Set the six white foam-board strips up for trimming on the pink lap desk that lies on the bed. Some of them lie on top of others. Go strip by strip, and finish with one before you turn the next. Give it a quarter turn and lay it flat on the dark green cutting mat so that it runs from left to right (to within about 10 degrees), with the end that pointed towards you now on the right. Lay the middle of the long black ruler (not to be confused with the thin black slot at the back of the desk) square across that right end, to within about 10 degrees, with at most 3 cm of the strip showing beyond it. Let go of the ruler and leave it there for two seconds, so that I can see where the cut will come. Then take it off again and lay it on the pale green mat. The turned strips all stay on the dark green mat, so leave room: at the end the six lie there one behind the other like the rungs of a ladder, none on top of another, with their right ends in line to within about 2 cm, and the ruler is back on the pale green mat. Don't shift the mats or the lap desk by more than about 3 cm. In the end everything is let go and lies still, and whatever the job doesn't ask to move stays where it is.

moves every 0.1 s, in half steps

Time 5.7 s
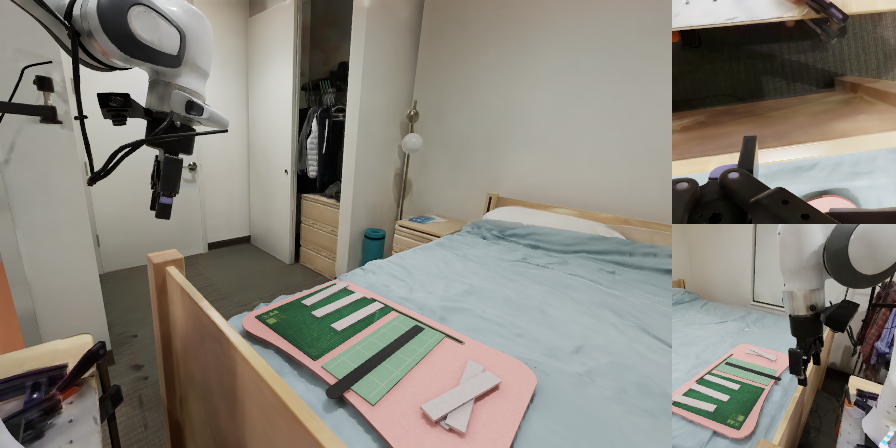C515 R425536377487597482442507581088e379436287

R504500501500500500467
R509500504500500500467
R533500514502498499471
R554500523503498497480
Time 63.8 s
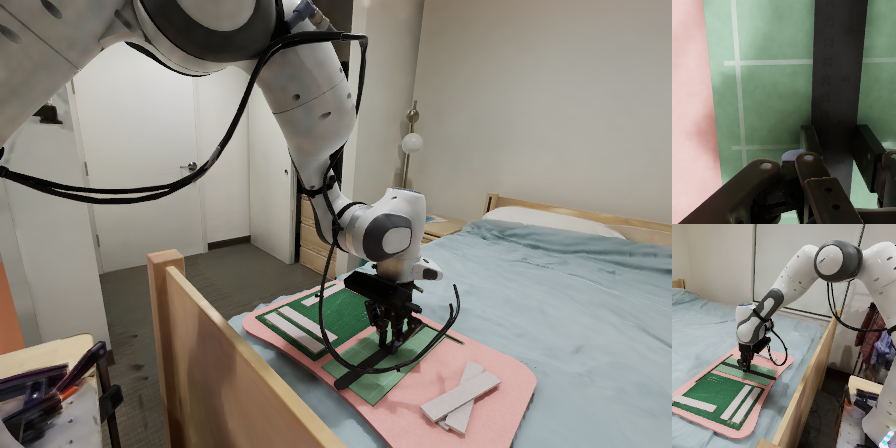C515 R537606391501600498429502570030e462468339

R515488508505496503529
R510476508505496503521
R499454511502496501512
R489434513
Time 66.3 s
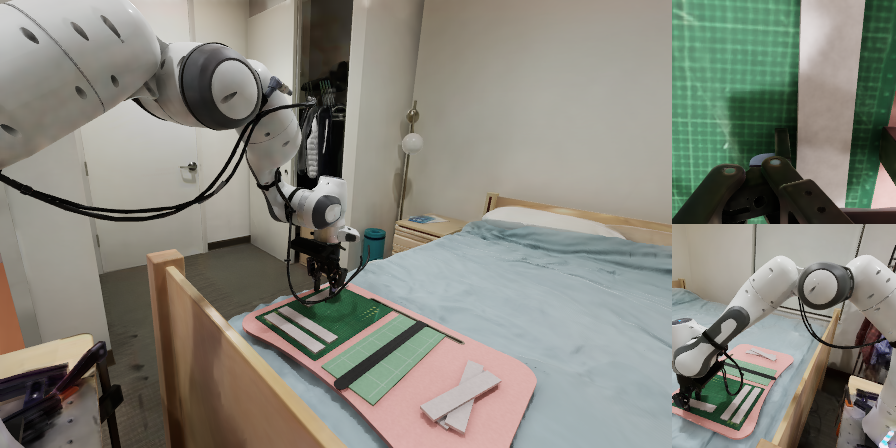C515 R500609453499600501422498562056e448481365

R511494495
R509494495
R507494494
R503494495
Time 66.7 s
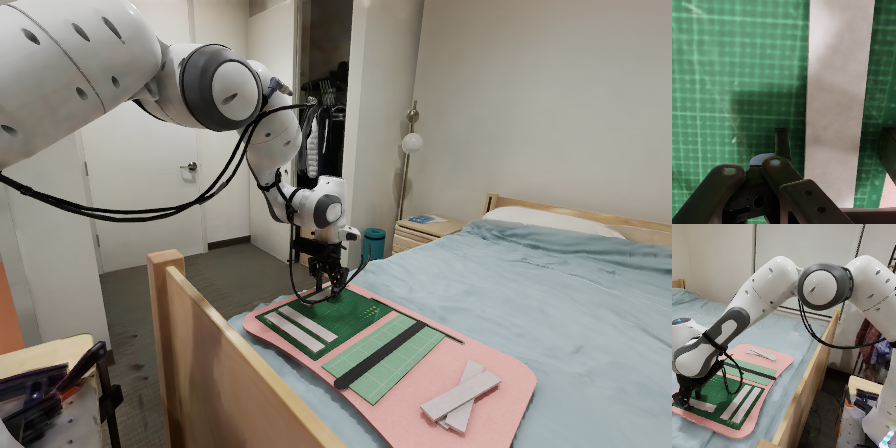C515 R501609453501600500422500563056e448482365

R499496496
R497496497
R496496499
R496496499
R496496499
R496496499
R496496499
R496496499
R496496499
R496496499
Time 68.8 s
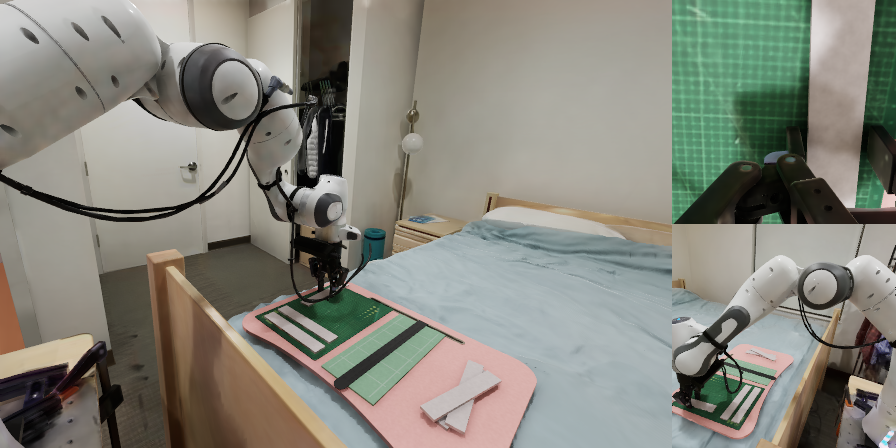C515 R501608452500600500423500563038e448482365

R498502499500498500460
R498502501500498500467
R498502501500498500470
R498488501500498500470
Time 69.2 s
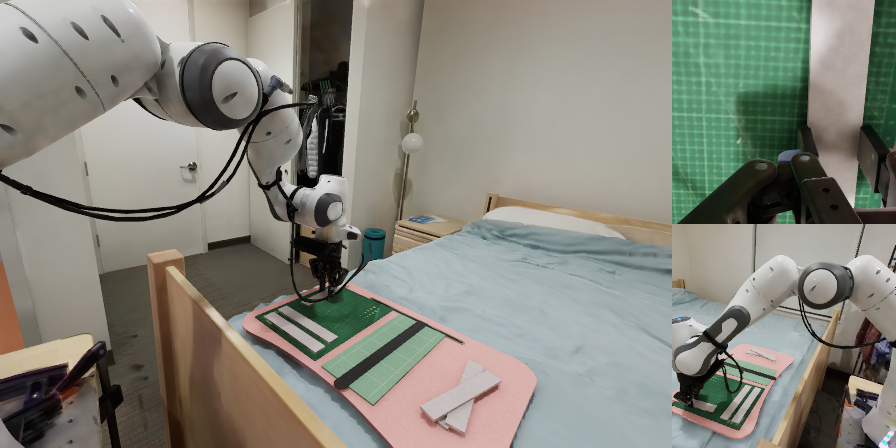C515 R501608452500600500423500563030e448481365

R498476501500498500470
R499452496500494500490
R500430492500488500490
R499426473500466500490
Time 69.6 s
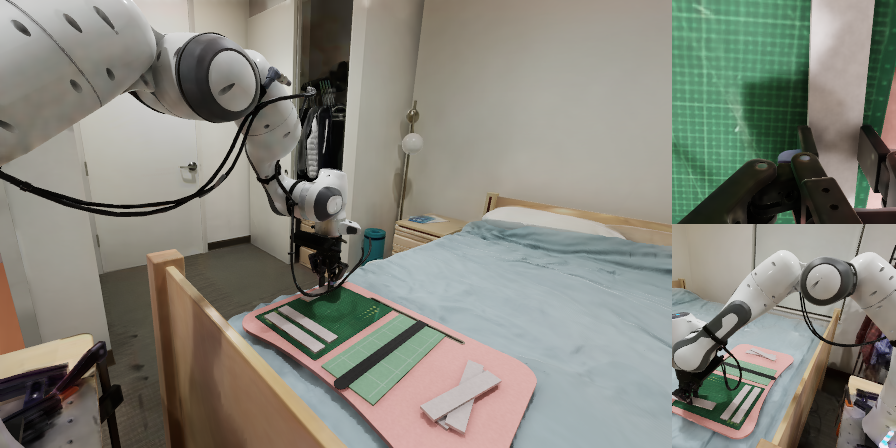C515 R500602453500600500420500561030e448478363

R498432455500444500490
R498454432500420500490
R497476418498404501490
R497490414500394500490
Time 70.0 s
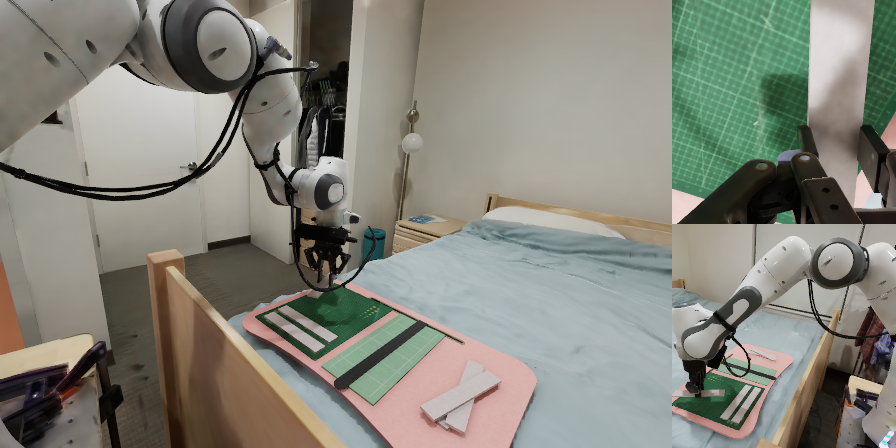C515 R500596444499600498404499526030e449469357

R496496416504390499490
R495496421506388498490
R495494421506386498490
R496492424505388497490
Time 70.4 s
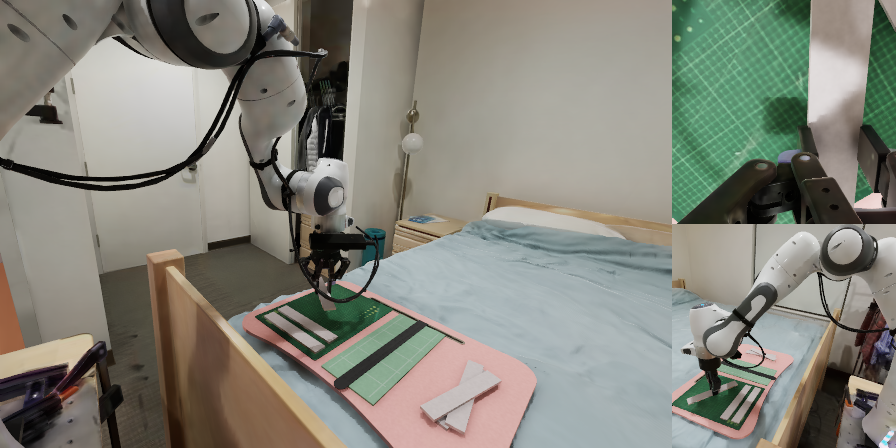C515 R498596431498600497404497471030e452463348

R499490428505392497490
R501498442505410497490
R503508456506428498490
R504524476508454498490
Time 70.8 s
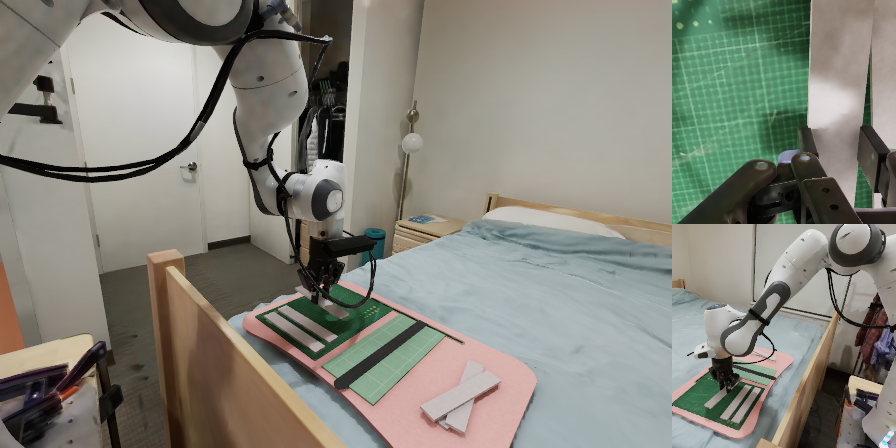C515 R497597421498600497426497433030e453460342

R507536494508472498490
R510544506507486496490
R514548513507492496490
R519548518505494497490
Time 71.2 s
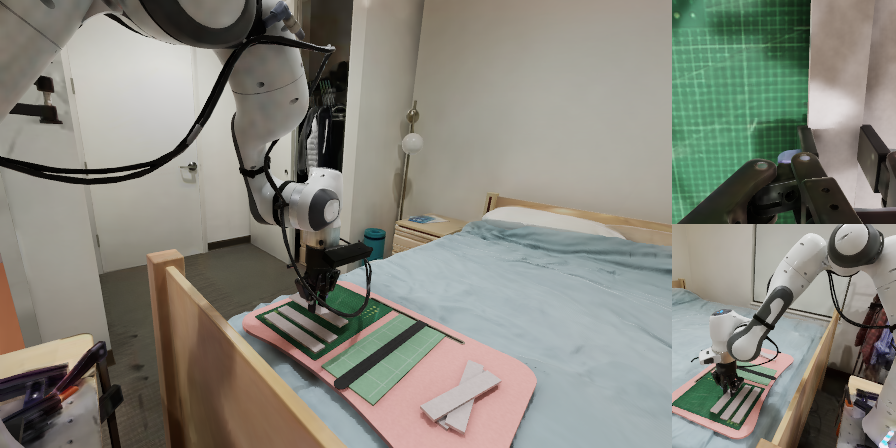C515 R495601419498600497431497427030e454460341

R521544517505496497490
R524534520505498497490
R525524522507498496490
R527516524507498496490
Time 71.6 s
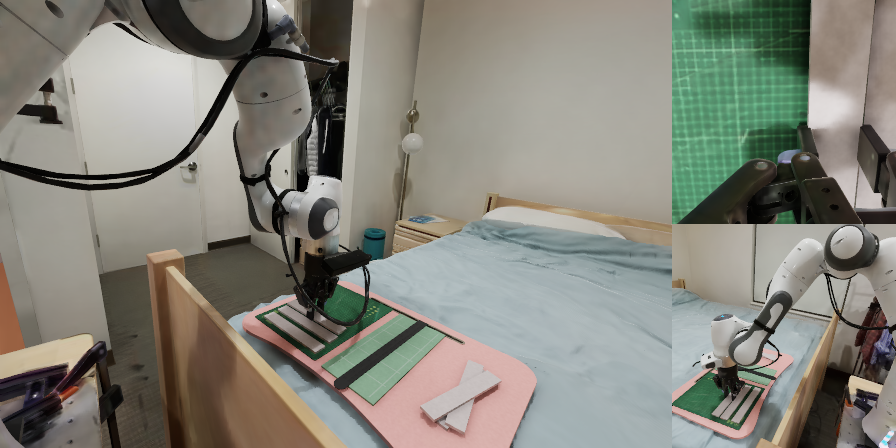C515 R495606418498600497432497427030e456462342

R527512524505498495490
R527512524505498495490
R527512524505498495490
R522512521
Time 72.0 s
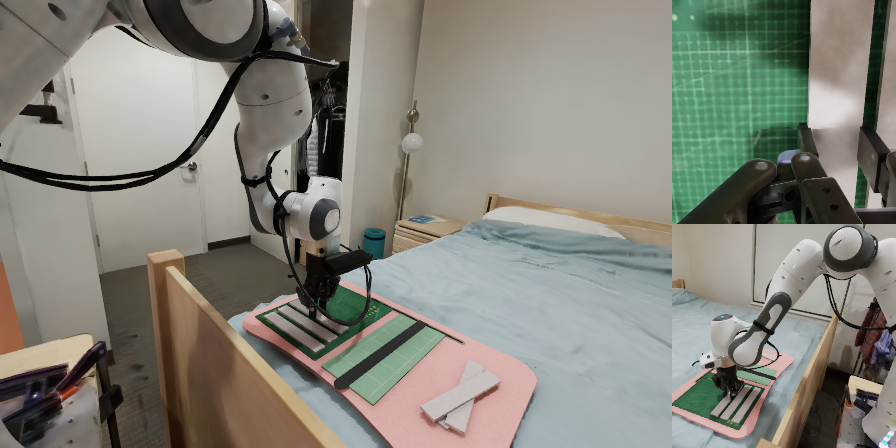C515 R496606420499600499432499426030e456463343

R517510516
R509506510
R505502505
hold
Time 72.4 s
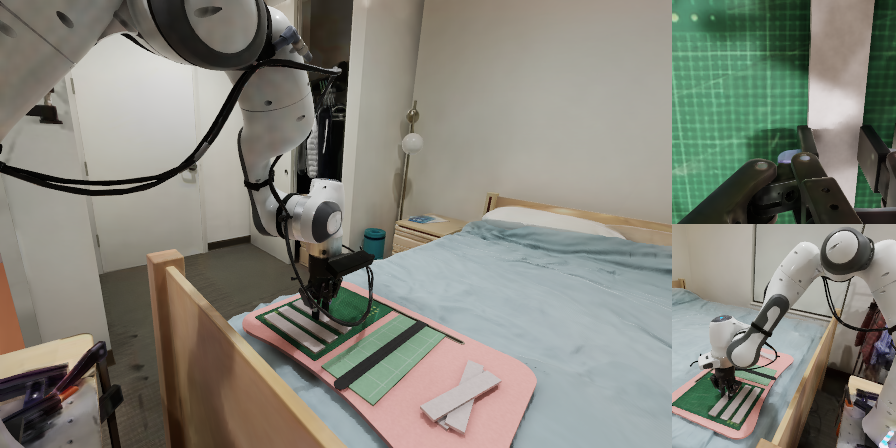C515 R498607421500600500433500426030e456465344

hold
hold
hold
hold
R499500498500500500518
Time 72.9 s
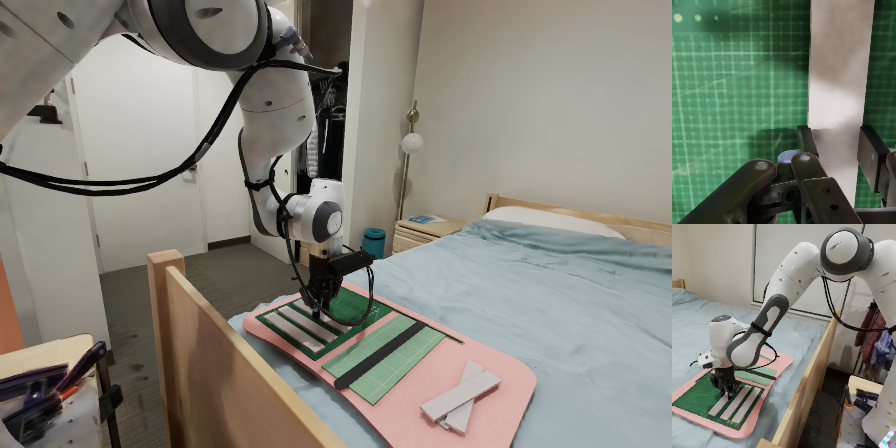C515 R498607421500600500433500426030e457465344

R499498498500500500518
R499488498500500500518
R498476499500500500511
R501454496501506502500
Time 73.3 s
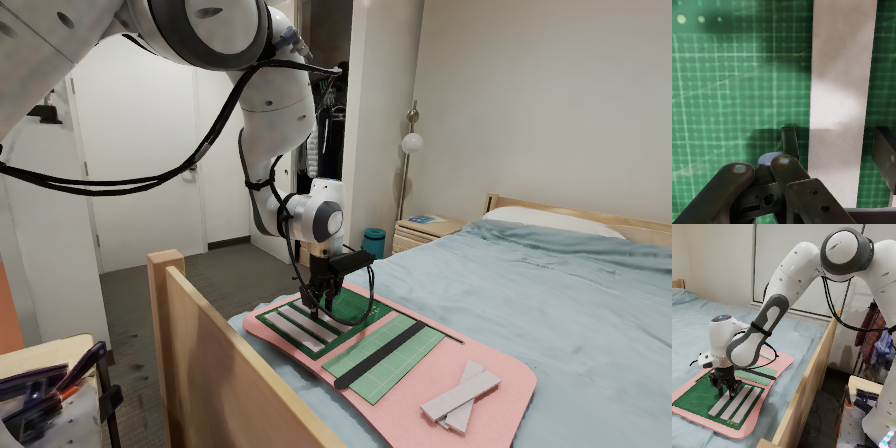C515 R499607422501600500433500426048e456465344

R504434491501510502500
R521426471499536502500
R535424451499558504500
R552442430497586505500
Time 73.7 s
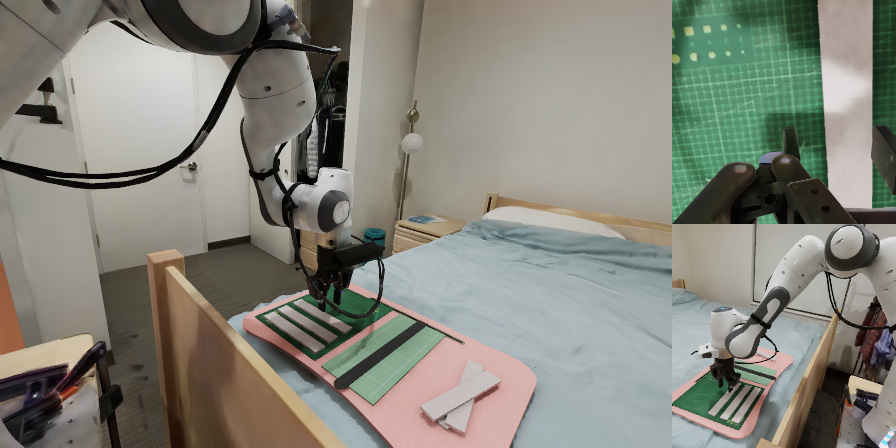C515 R504601421502600502425502433047e455462342

R562462415497602505500
R565476410497612505500
R565484410498618507500
R564486416500620506500
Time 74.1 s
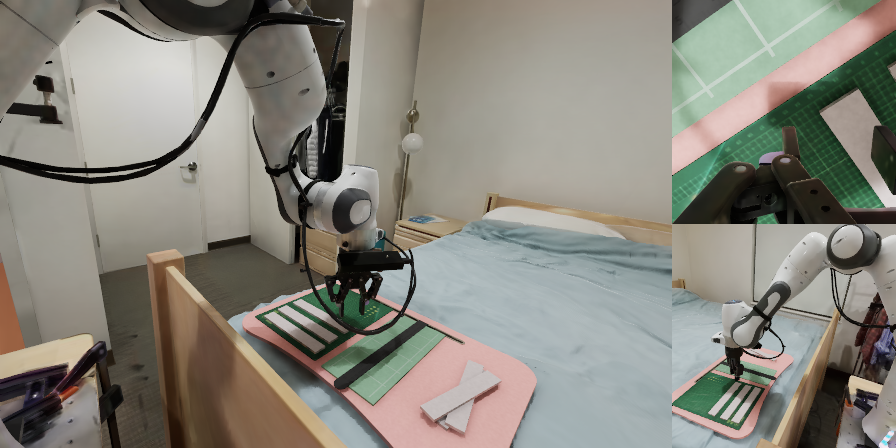C515 R519598408502600500401502485047e456460339

R568484424500620506500
R570492427500620506500
R569500432500618506500
R557520443500604506500
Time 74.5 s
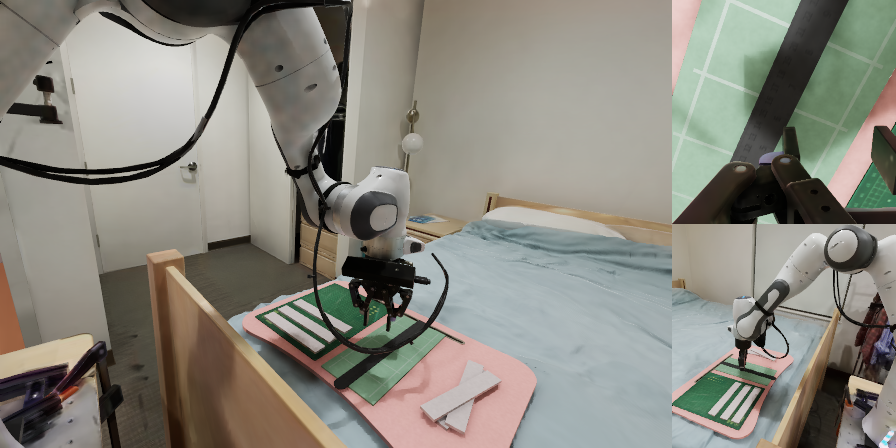C515 R532597395503600500409503541047e457461337

R546538455500592508500
R523548477500564508500
R509550494500544508500
R498542507502526506500
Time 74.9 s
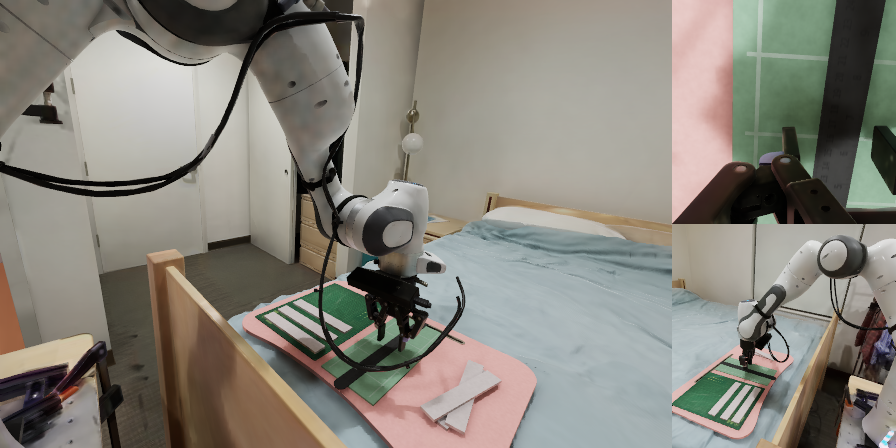C515 R538603389502600499423502564047e460465338

R493534512502518506500
R491520513503514503500
R492510510503512503500
R492504508503512503500
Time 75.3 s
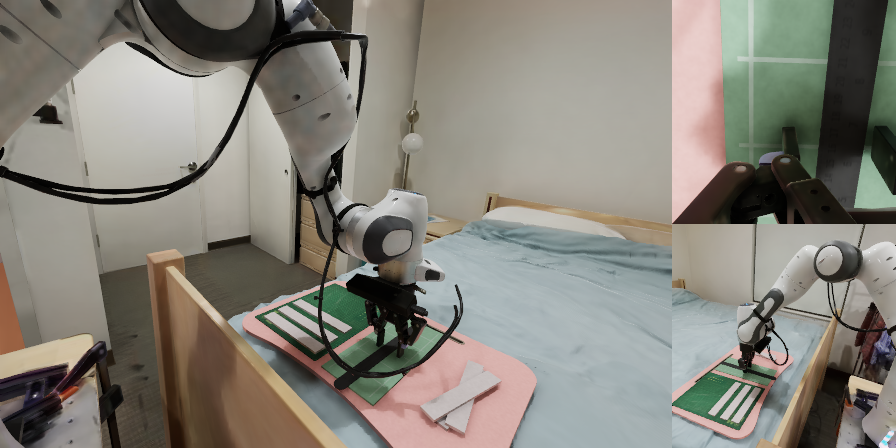C515 R538607390501600499425502566047e462467339

R491502506503512503500
R491502506503512503500
R491502506503510503500
R493502506503508503500
R493502504
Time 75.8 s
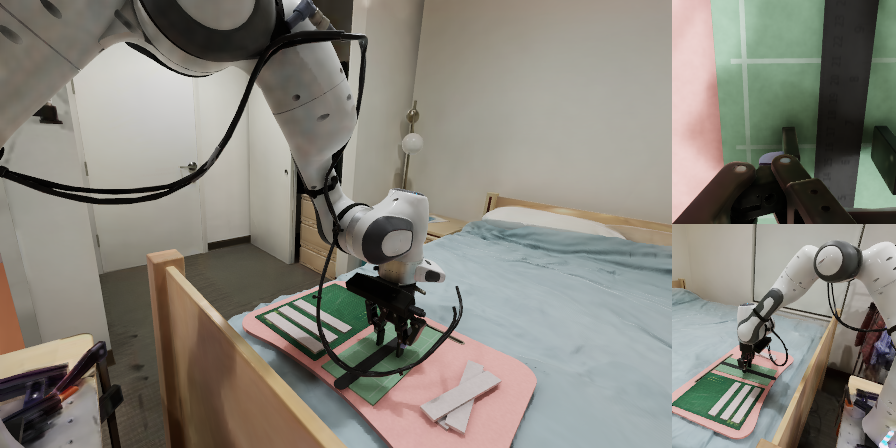C515 R538607390500600500428500569047e462467339

R495502503
R494502502
R494502502
R494502502
R496502501
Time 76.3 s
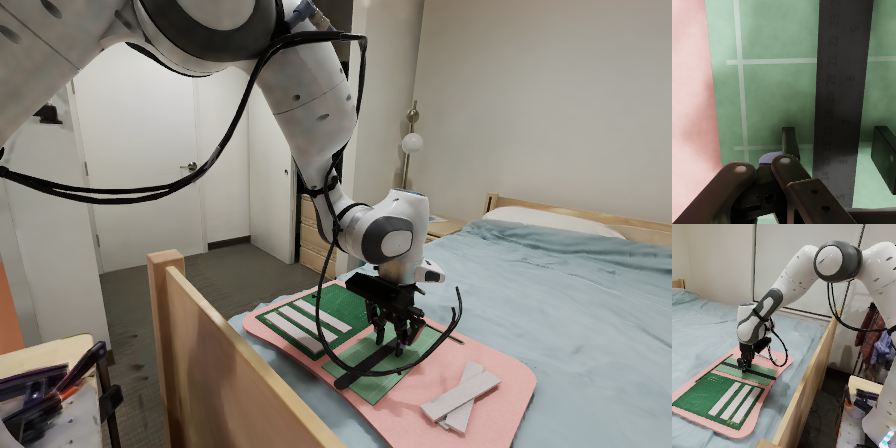C515 R537607391500600500429500570047e462467339

R496502501498500501460
R496502501498500501460
R496502501498500501460
R494500500498500501465
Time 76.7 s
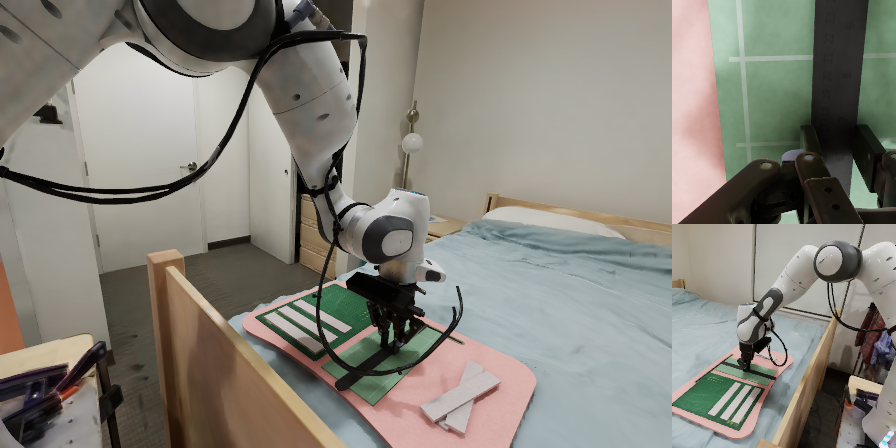C515 R538606391500600500429500570026e462467339

R493500498498498501473
R493502498498498501473
R493502498499498502473
R493502498
R493488498
R493474498
R486448504
R478424510
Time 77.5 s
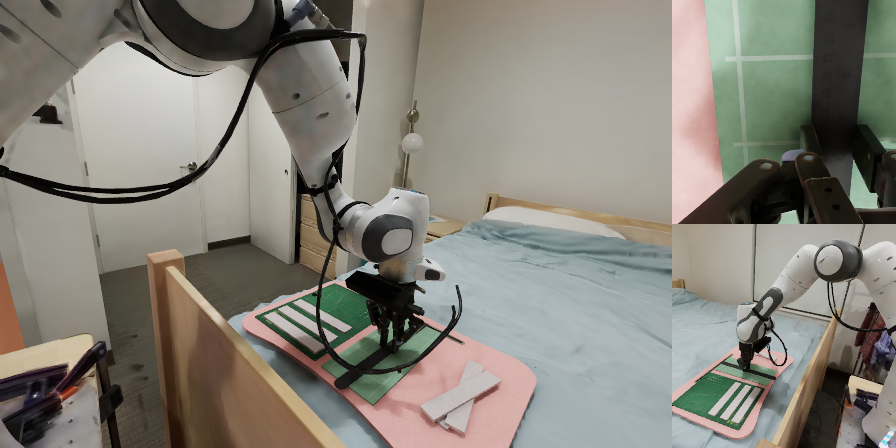C515 R538606391500600500429500570026e461467339

R447414533
R417412551498496501490
R380430572
R354450583498494501490
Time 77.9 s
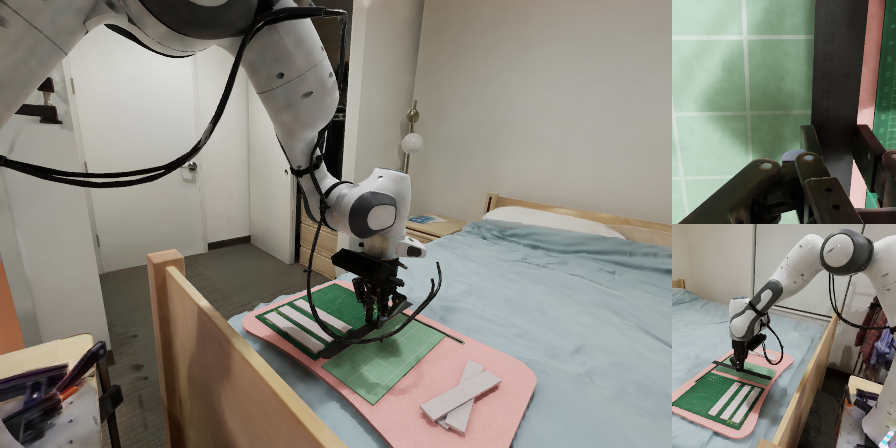C515 R527597403499600501427499569026e455462342

R369474566
R395490547
R443508513
R481522493
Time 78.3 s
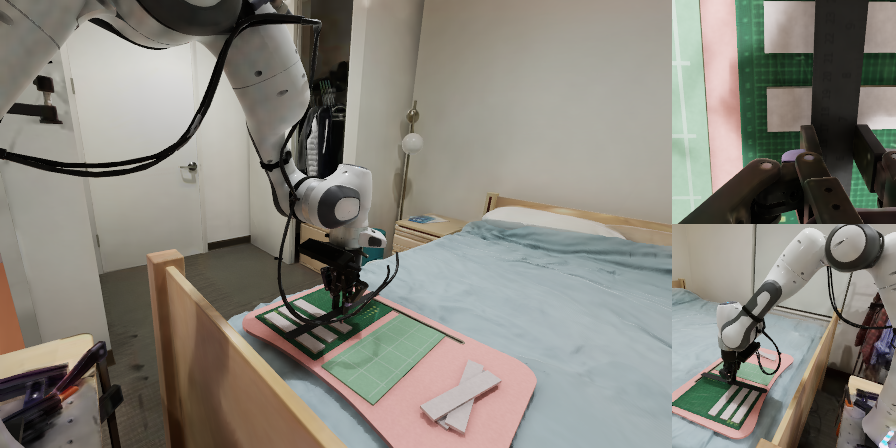C515 R509599414497600500426498567026e449459346

R503530481
R513536480500498494490
R516532483500498494490
R515526488500498494490
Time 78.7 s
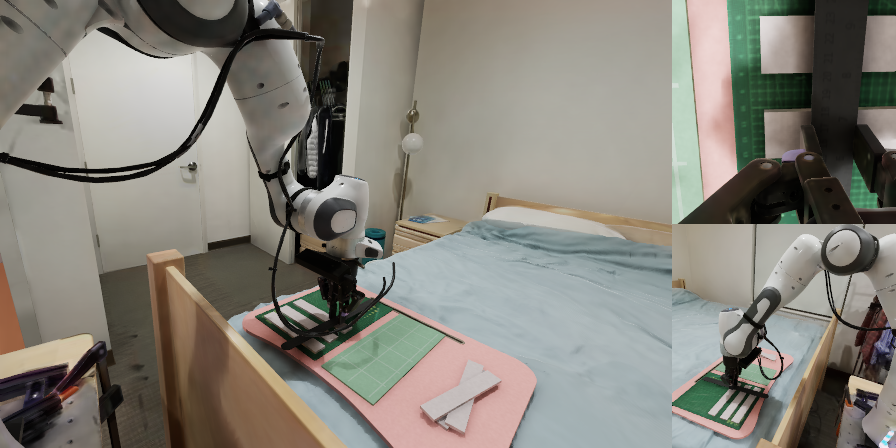C515 R508605413497600500427498568026e450462347

R516512490500498494490
R518502491498498494490
R518498491498498494490
R518498491498498494490
R518498491498498494490
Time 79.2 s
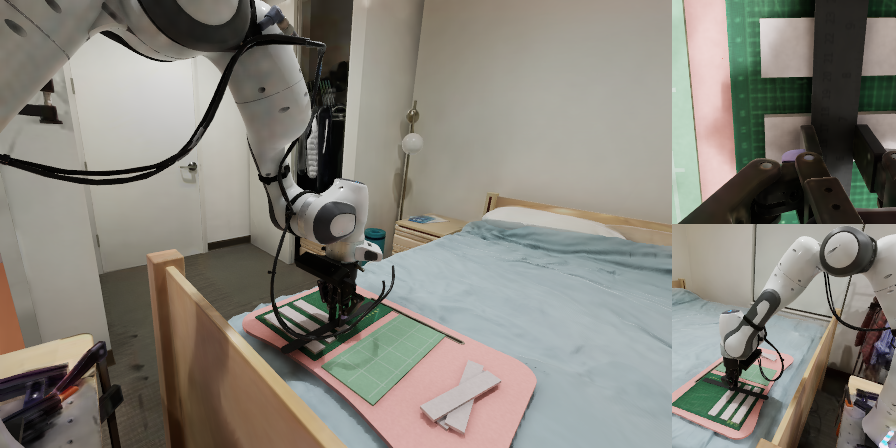C515 R508606412497600500427498568026e451462348

R518498491498498494490
R516498491498498494490
R512500492
R507500494
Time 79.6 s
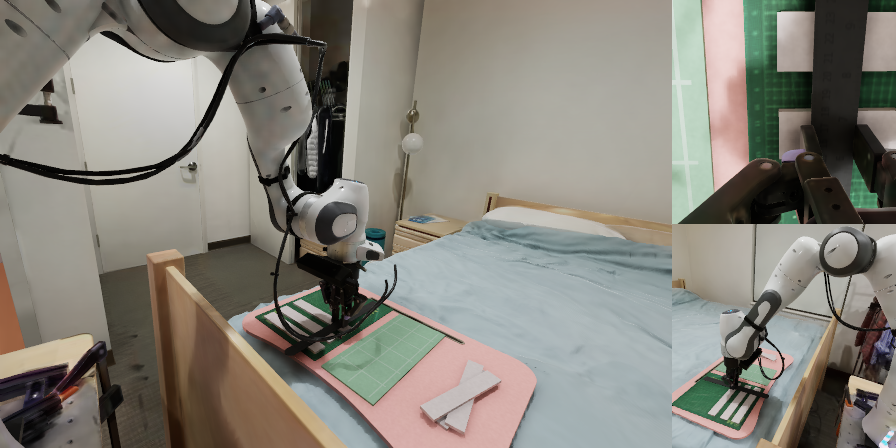C515 R510606412500600499426500567026e451462348

hold
hold
hold
hold
R498498499500500500519
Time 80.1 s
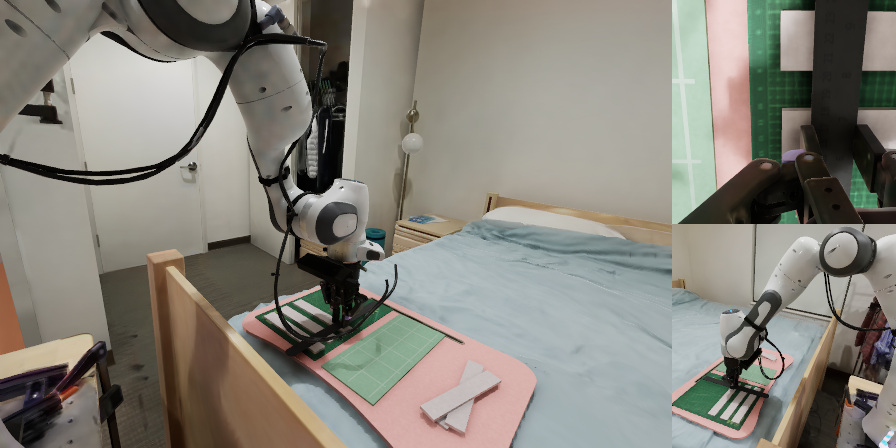C515 R511606411500600499426501567026e451462348

R498498499500500500519
R498492499500500500519
R498484501501500502512
R498466501
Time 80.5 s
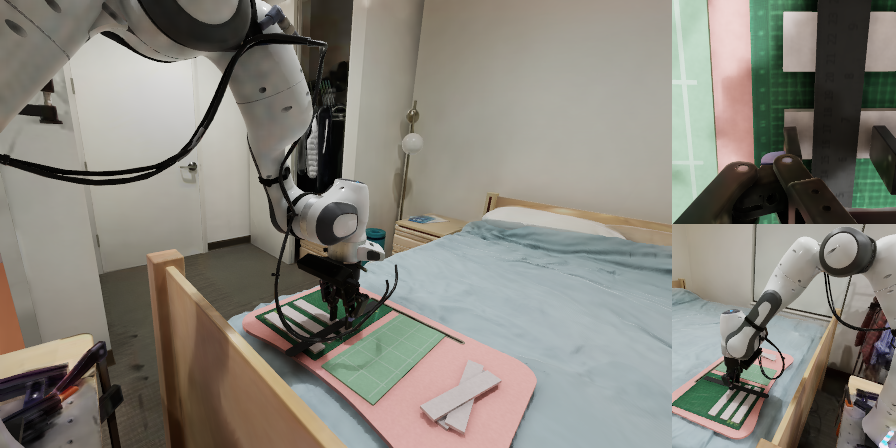C515 R511606411500600499426501567045e451462348

R496448501
R495432503
R490422501
R485428498
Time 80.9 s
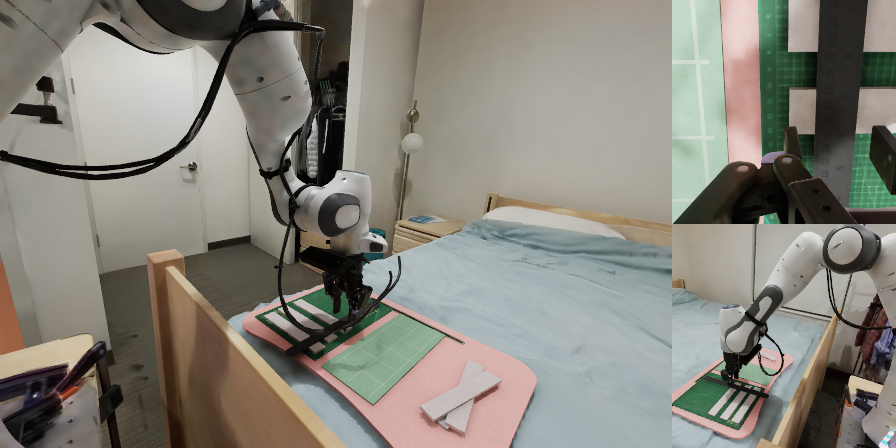C515 R513601412502600500426501567045e450460346

R482438495
R480456493
R477470492
R477478492
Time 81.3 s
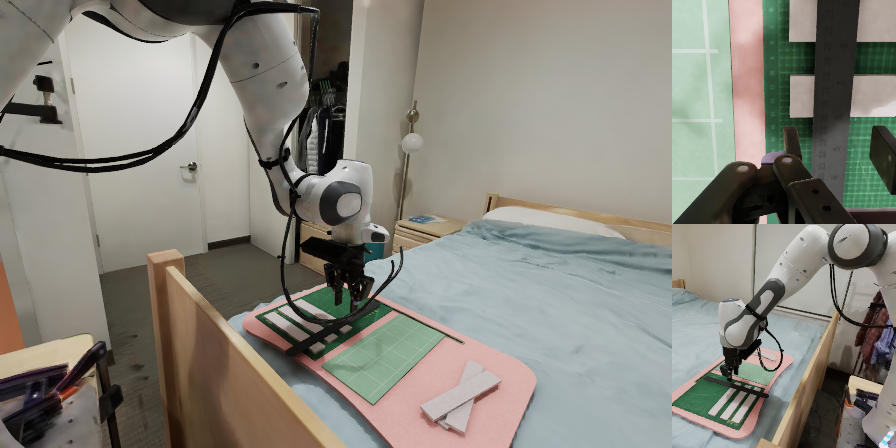C515 R513595412502600500426501567045e448458345

R476482494
R478482494
R478480496
R482482496
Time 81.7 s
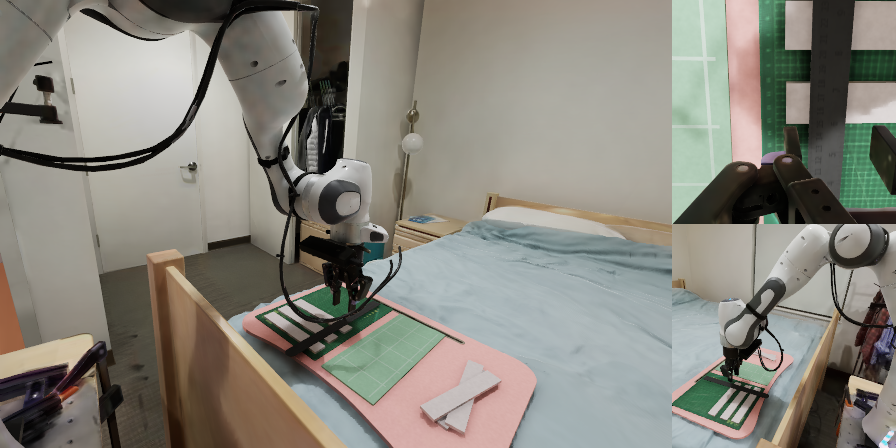C515 R512595412501600499426501567045e448457344

R487484497
R491492498
R496498499
hold
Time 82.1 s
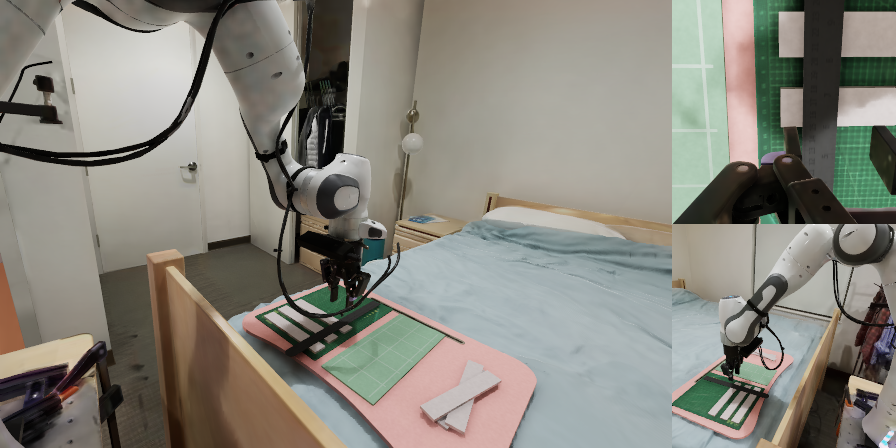C515 R510592411500600499426500568045e447455343

R501504502
R503504503
R503504503
R503504503
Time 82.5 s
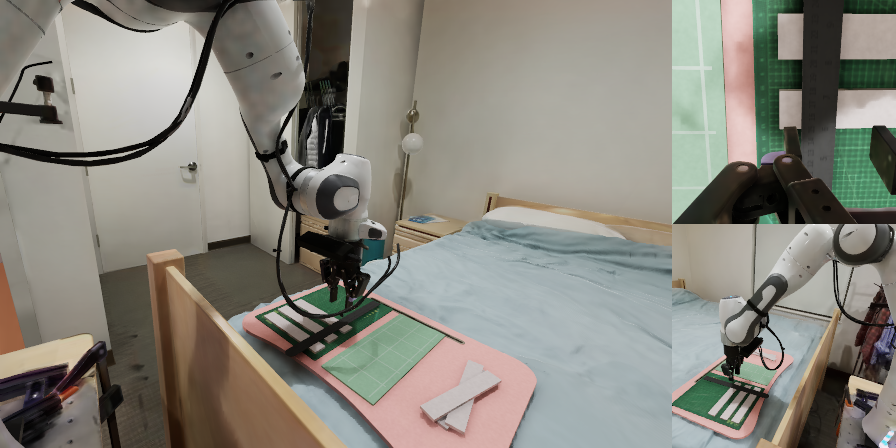C515 R510593411499600499426500567045e447455343

R503504503
R503504503
R503504503
R503504503
R503504503
R503504503
R503504503
R503502503
R503502503
R505500503
R505500505
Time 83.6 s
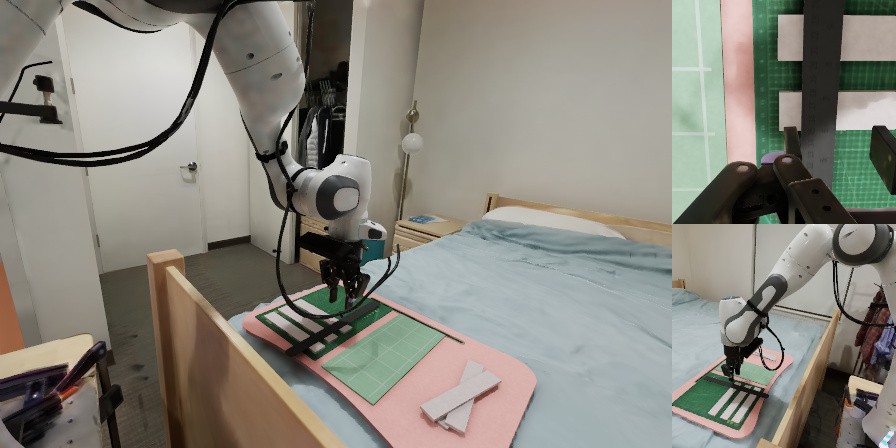C515 R510593411499600499426500567045e447455343

R505510503
R502520501
R502536499
R502548499
